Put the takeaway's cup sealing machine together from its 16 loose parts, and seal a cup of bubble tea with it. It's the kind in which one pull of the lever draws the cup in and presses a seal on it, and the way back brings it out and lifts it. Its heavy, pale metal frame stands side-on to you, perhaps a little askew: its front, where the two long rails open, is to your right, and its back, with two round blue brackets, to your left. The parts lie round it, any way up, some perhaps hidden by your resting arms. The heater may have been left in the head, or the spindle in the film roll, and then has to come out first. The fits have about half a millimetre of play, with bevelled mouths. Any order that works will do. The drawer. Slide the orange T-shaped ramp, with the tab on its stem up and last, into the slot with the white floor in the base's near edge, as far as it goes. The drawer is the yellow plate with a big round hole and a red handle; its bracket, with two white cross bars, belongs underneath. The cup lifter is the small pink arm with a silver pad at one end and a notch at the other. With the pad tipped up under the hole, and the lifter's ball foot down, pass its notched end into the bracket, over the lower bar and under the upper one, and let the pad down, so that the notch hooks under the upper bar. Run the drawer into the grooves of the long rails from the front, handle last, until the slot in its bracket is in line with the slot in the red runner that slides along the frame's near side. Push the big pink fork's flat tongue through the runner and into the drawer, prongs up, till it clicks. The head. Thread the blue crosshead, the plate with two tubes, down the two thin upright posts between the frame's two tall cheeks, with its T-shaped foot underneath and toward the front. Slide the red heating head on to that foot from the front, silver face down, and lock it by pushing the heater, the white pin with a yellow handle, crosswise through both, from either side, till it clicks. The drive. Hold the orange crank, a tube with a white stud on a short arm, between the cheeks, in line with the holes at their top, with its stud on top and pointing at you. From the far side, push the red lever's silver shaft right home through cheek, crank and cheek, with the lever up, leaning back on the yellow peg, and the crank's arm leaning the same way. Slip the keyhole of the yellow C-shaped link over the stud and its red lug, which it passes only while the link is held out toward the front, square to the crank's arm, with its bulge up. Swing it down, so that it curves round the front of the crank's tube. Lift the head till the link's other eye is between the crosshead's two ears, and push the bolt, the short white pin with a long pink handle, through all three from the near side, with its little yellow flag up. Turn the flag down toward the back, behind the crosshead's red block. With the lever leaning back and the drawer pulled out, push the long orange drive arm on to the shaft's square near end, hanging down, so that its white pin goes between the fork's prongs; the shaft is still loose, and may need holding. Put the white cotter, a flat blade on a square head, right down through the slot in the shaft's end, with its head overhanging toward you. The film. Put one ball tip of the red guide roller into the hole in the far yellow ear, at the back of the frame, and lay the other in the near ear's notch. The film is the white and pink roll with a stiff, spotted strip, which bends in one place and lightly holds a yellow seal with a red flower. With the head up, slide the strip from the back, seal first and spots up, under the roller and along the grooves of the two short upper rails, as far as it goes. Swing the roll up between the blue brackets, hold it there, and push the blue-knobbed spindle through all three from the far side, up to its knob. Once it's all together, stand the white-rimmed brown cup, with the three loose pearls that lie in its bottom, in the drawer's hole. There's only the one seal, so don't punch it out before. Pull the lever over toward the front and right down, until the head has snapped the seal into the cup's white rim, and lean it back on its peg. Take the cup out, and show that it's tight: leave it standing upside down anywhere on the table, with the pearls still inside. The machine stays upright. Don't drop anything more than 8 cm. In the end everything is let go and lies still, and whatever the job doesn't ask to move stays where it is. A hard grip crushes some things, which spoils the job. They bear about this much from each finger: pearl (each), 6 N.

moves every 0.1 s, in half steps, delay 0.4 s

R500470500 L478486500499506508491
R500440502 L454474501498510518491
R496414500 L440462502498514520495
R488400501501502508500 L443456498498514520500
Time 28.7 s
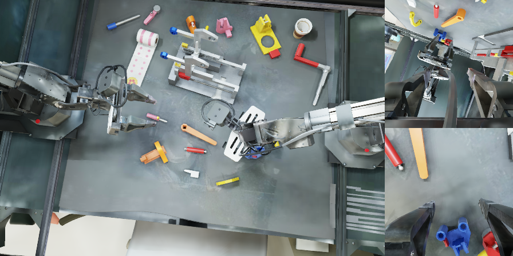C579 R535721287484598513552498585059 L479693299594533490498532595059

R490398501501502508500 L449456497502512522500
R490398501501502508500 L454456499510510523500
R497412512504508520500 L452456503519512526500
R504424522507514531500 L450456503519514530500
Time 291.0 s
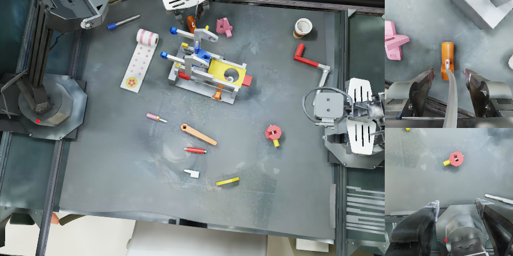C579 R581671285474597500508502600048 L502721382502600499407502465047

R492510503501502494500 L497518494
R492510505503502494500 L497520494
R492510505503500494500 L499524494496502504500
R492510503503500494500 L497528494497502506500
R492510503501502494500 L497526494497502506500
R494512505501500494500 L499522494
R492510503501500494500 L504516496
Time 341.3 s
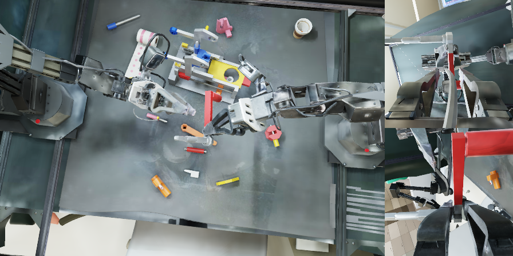C579 R510660279414548485548588507011 L504660291587466465541591513029

R491480491503496506490 L496490500
R493476491501496508490 L496492498
R493478491501496506490 L496492498
R491480493503498506490 L496492498
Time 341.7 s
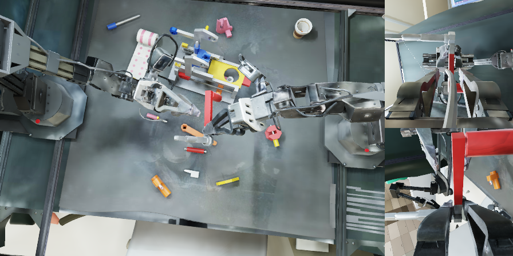C579 R510660279414548485548588507011 L505659291585461464544589506029

R491480495503498506490 L494492499
R491480493503498506490 L494494497
R493480493503498506490 L496492498
R493480493503498506490 L494490499
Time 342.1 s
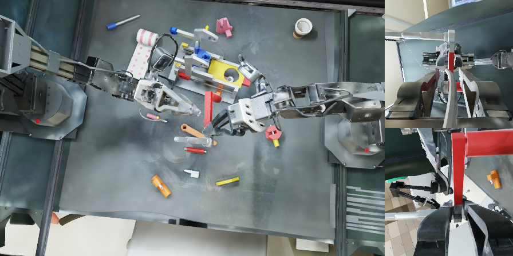C579 R510660279414548484547588507011 L505659291585460465544589506029

R493480493501498506490 L494494499
R491478491501498506490 L494492499
R493480491503496506490 L494492499
R493478491503496506490 L496494498
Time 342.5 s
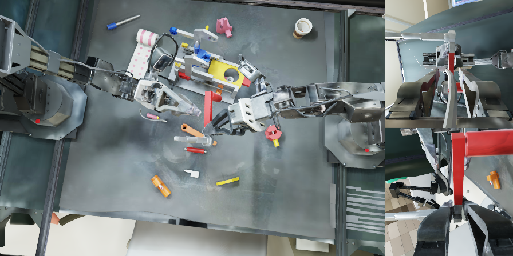C579 R510660279414548485548588507011 L505659291585460465544589506029

R493480493503496506490 L496494498
R493480493503498506490 L496492498
R493480493503498506490 L494492497
R493480491503496506490 L494494499
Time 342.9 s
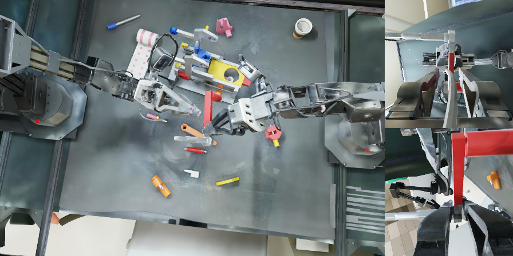C579 R510660279414548485547588507011 L505659291585460465545589506029

R493480491501498506490 L494494499
R493480491501498506490 L494492499
R493480493503498506490 L494492499
R493482493503496506490 L494492499
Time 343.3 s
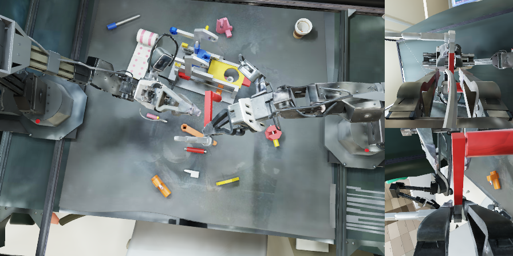C579 R510660279414548485547588507011 L505659291585460465544589506029

R493480491501496506490 L494492499
R493480491 L496492498
R493482493 L494492499
R493482495 L494492497
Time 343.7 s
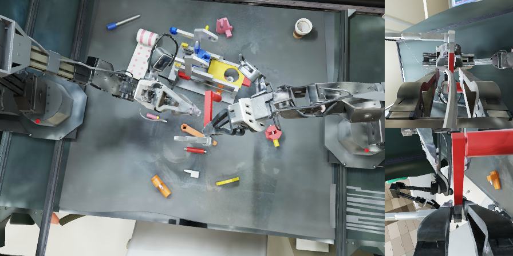C579 R510660279414548485547588507011 L505659291585460465544589506029

R493480495503498506490 L494492499
R493482495 L500492496
R493482495 L505488493
R493484495 L507488493
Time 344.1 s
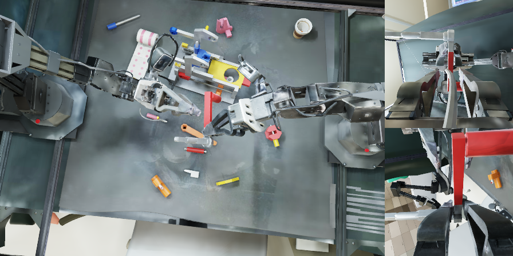C579 R510660278413547484547588507011 L505659291585460465544589506029

R493484495 L509488493500500496500
R493482495 L509488489
R493482495 L507490487
R494482497 L507488487502500496500
R494482497 L509488487
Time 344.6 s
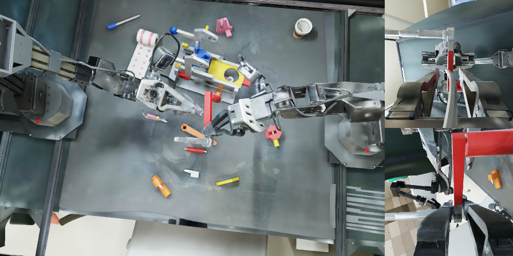C579 R510660278413547484547588507011 L508659292585460465545589507029

R493480495 L509488489500498496500
R493482495 L509490487
R493484495 L509488487500500496500
R493482495 L507488487
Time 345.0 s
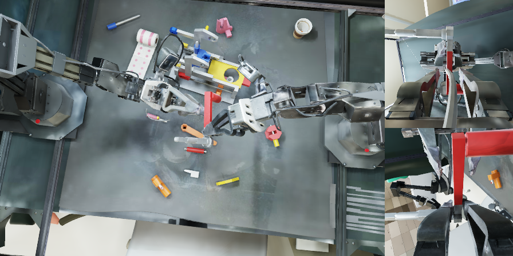C579 R510660278413547484547588507011 L510658291585459466546589507029

R493484495 L507488489502500496500
R494482497 L509488487
R493480495 L507488487502500496500
R493482495 L501488490
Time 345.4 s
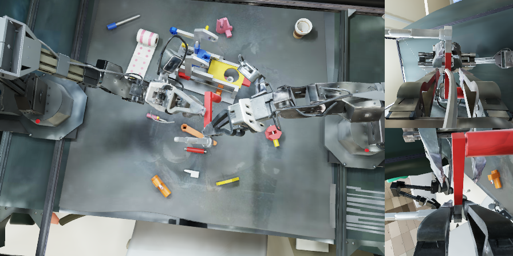C579 R510660278413547484547588507011 L512657290585458467546588507029

R493482495 L497490490
R493482495 L495490490
R493484495 L495492492
R493482495 L495492492
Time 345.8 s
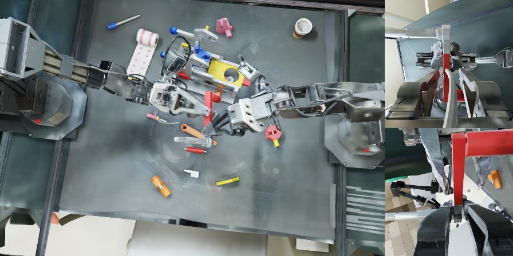C579 R510660278413547484547588507011 L514657290584458467547588507029

R493482495 L493492493
R493484495 L493490493
R493484495 L493492493
R493484495 L493488493
R493484495 L493490493
R493482495 L493492493
R493484495 L493490493
R493484495 L493488491
R493484495 L493490493
R493484493 L493490493
R493484495 L493490493
R493484495 L493492493
R493484495 L493490493
R495486492 L493490493
R493482495 L493492493
R493486495 L493490493
R495484494 L493490493
R495486494 L493490491
R493486495 L493490493
R495484494 L493492491
R493486495 L491490489
R495486492 L489488487
R495484494 L489488489
R493486495 L489488489
R493486495 L489488491
R493484493 L489488491
R493484493 L489488493
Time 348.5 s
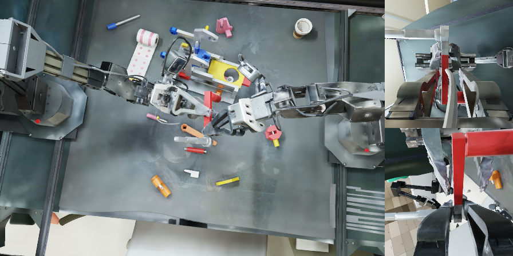C579 R510660279413547484547588507011 L515657289585458467547588507029

R493484495 L489488491
R493486495 L489488493
R495486492 L489488491
R495484492 L489488495
R493484495 L494494497
R493482495 L496496498
R495486494 L496498498
R495486494
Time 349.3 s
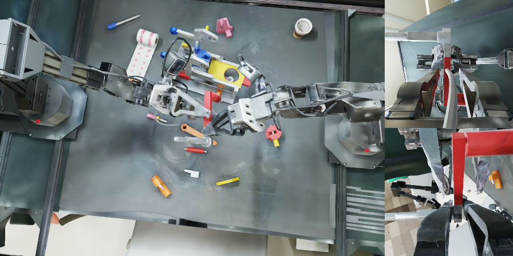C579 R510660279413547484547588507011 L514656289584457467548587508029

R495484492
R495484492
R493486495
R493486495
R495484494
R495484494
R493486495
R495486494
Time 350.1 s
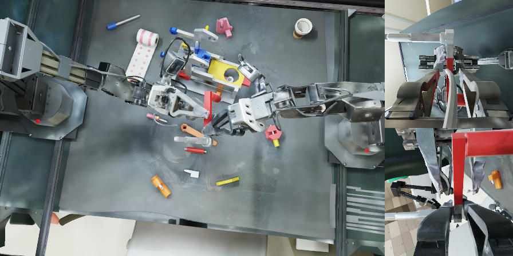C579 R510660279413547484547588507011 L513656288584457467548587508029

R495484494
R495486492
R495486492
R495486494
R495486492 L502502502
R495486492 L504504504
R495486492 L504506504
R495486494 L504506504
R495486494 L504506504
R493486495 L505506506
R493486495 L507506505
R495484494 L506508503
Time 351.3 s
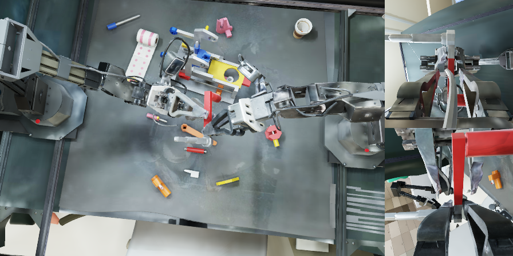C579 R510660279413547484547588507011 L513655288584456467549587507029

R495484494 L504506504
R493484495 L504506504
R493484495 L505506506
R495486494 L507506505
R493484495 L504506504
R493486495 L504506504
R493484495 L504506504
R495486494 L506506503
R495486494 L505506506
R495486494 L507508505
R495484494 L504506504
R495484492 L504506504
R493486495 L504506504
R495486494 L507506505
R495486494 L507508505
R493486495 L507506505
R493486495 L504506504
R495486494 L506508503
R493486495 L504506504
R495486492 L507508505500498502472
R493486495 L507506505500498502472
R493486495 L505506506500498502486
R497488492 L504506502500498500492
R497490492 L504506504500498502492
R495490494 L504506502500500502492
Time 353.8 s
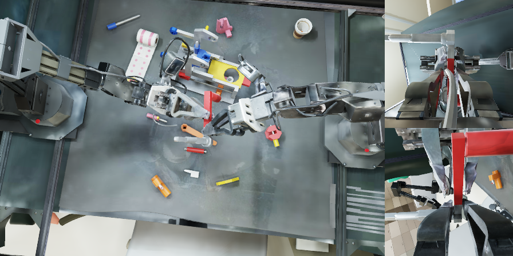C579 R509659279413547484546588507011 L513655288584457467548587508009

R495490494 L504504504
R495490494 L504504504
R497490494 L504506504
R495490494 L504506504
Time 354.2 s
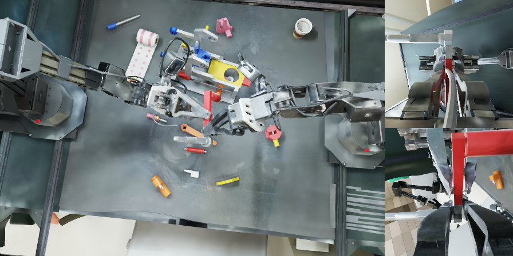C579 R509659278413547484546588507011 L513656288584457467548587508009

R497490494 L504506504
R497490494 L504504504
R495490494 L504504504
R495490494 L504504502
R497488494 L504504502
R497488494 L504506502
R497488494 L504506502
R495490494 L504504502
R495490494 L504504502
R497488494
R497488494 L502502502
R496488496 L502504502
R497488494 L502502502
R498490496 L502504502
R497488494 L504504502
R497488494 L504504502
R498490496 L504504502
R498492496
R495490494 L502502502
R497488494 L502502502
R497490494 L502504502
R498496496502498502490 L502502502
R502502496500500500490 L502504502
R502502496500500500521 L504504502
R501502494500498500521
R500500496500498500516
R502502496
hold
L500496502
L500496502
R510496499
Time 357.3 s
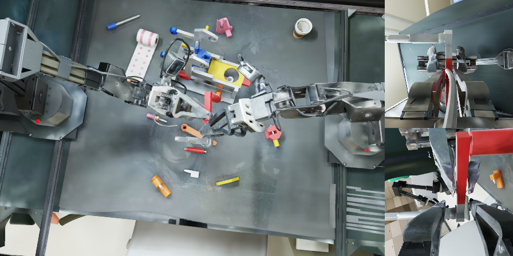C579 R509659278413547484546588506031 L514656288584458467547588508009

R520490502 L500496502
R526484503
R527488507 L500496502
R523492506
R515496507
R513496509 L500496502
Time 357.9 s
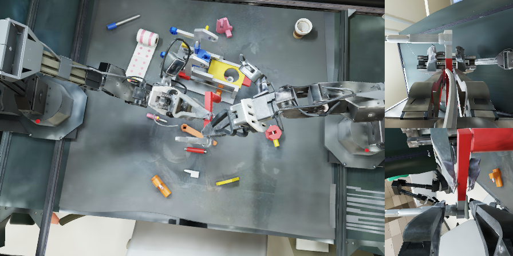C579 R512657278413547483546588508031 L514656288584458467547588508009

R515500511
R515496513
R517496510
R513498511
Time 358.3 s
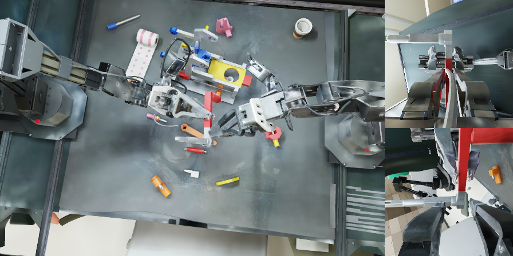C579 R514656277413546482546589508031 L514656288584458467547588508009

R509502509
R505504510
R505504508
R505506508
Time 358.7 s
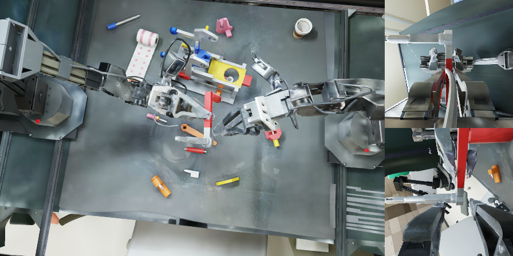C579 R516654278413546482546589508031 L514656288584457467548588508009

R503504508
R503506508
R503506508
R503506508
R503506508
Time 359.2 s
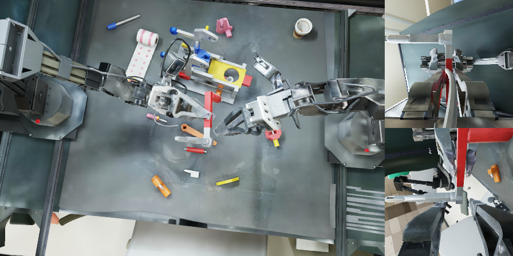C579 R517654278413546482546589508031 L514656288584457467548588508009

R503504508
R501502508
R500500504
hold
R500502504
R500502504
hold
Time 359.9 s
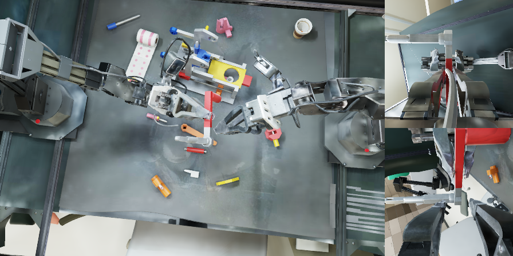C579 R517655279413547483546588507031 L514656288584457467548588508009

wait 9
R495516492507496491516 L473510507498498502492
R488528485515492484516 L443518512501496506492
R482532480516490482509 L427520513501496508492
R475542466516488482500 L423522514501496508492
R468554459516488482500 L423524514501496508492
R463564455518488482500 L421526514501496510492
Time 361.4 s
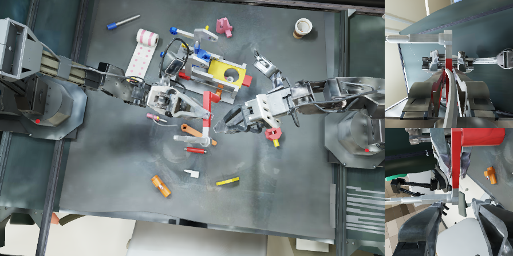C579 R517658280416551484550586511045 L510658289585459468546588508009

R463562453517488484500 L421524514501496510492
R461562454515488486500 L421528514503496510492
R461562454513488487500 L423530514503496510492
R472538465509492491500 L447524509501498508492
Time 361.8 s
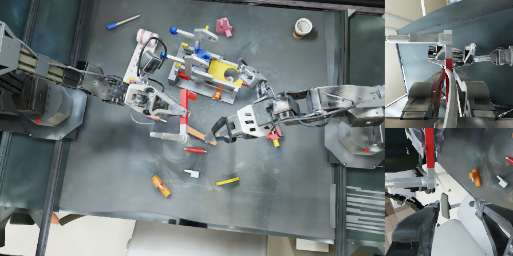C579 R512668275424563485559577522047 L497661291587462469542590508009

R475538466507494491500 L447524509501498508492
R468546463509494491500 L437530510501498510492
R463556455511492491500 L427532511501496510492
R474536462507492493500 L448528507501498510492
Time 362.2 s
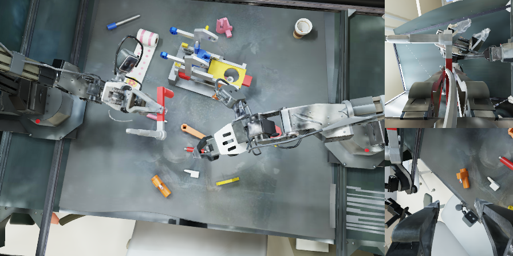C579 R507679269431571487565569531047 L486663294590466471538592510009

R474536462507492493500 L474522503501500508492
R468546463509492491500 L490518501501500506492
R465558455511492491500 L494516499
R474534460508494495500 L496516498
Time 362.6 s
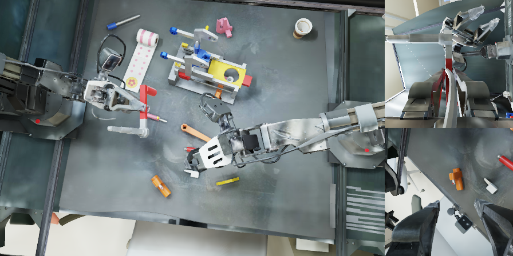C579 R503689264436576488568563537047 L476666295591469473535593510009

R474536462507494493500 L496514498
R470544461509492491500 L496516498
R465556455511490489500 L496516498
R476532460507492493500 L496516498
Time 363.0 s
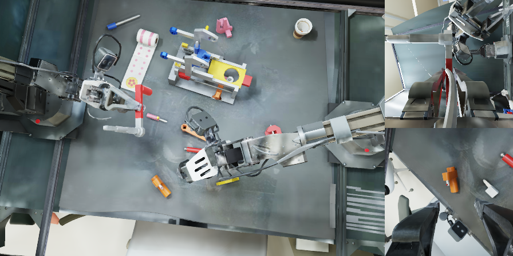C579 R498698260441580491571556543047 L475666295591469473535593511009

R476530464507494493500 L496516498
R474530464509494491500 L496518498501500506492
R474534464511492491500 L496516498
R478528466509492491500 L496516498
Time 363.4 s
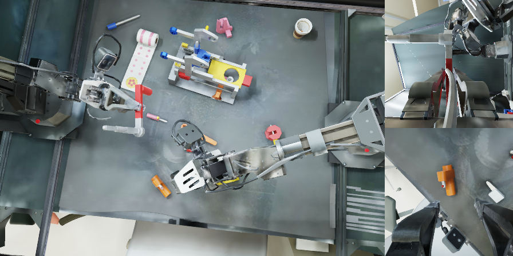C579 R494708255448585493572548549047 L475666295591469473535593511009

R481518470507494493500 L496516496
R483510474507494493500 L496516498
R485504475508492495500 L496516496
R490500479508492495500 L496516498
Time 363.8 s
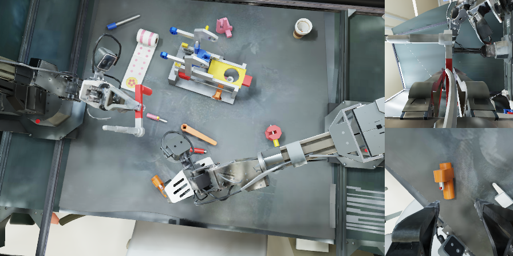C579 R490716251454589497574540554047 L475666295591469473535593511009

R490496479506494495500 L496516496
R490498481506494495500 L496514498
R492498479506494495500 L496516496
R492498479506494497500 L496516496
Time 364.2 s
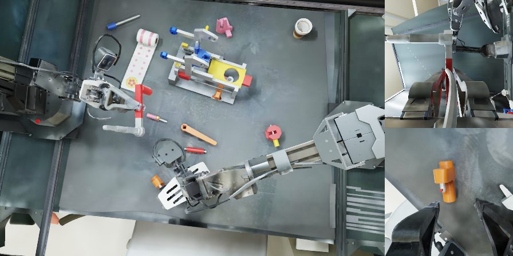C579 R488720249460592500574533558047 L475666296591469473535593511009

R494494479506494497500 L496516498
R494486482 L496516498
R494484484 L496516496
R494482484 L496516496
